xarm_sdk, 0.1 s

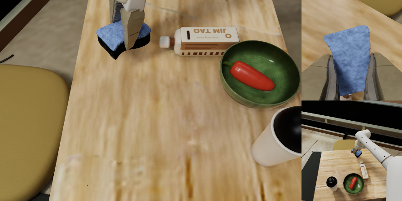R 751 -106 112, 23 12 -97, 48 -88 1, 65. Camera 661 308 559, 2 -47 -88, -100 -6 0
arm.set_servo_cartesian([751.3, -106.1, 112.3, 179.6, -15.1, 29.0])
arm.set_gripper_position(532)

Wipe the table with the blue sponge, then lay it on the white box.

arm.set_servo_cartesian([747.4, -107.8, 112.6, 180.1, -15.2, 28.4])
arm.set_gripper_position(439)
